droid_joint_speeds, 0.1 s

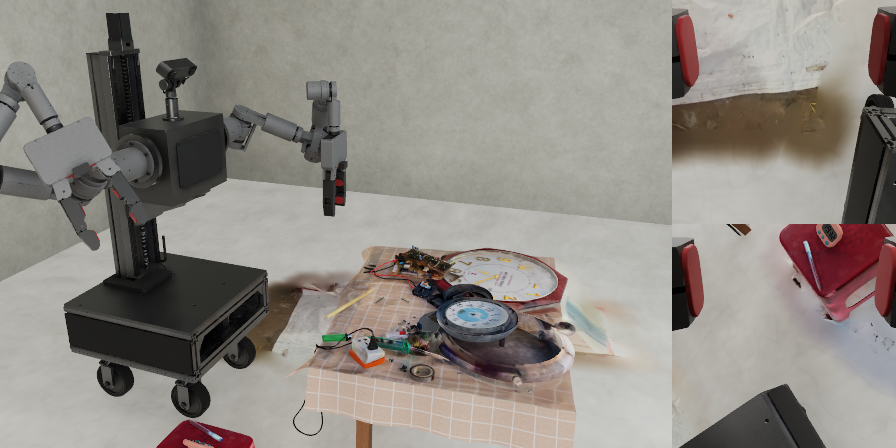R joints 136 32 -35 -113 -21 -123 -82, 257 -510 313, 54 -2 -84, -53 -78 -33, 106. L joints -153 -61 126 -109 -74 134 -66, 463 440 109, 1 1 -100, 1 -100 -1, 106. Torso joints 217. Base. Camera 1305 -1645 861, -35 87 -34, 93 37 0

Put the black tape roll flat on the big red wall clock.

[0.00, 0.00, 0.00, 0.00, 0.00, 0.00, 0.00, 0.00, 0.00, 0.00, 0.00, 0.00, 0.00, 0.00, 0.00, 0.00, 0.000, 0.045, 0.021, 0.00]
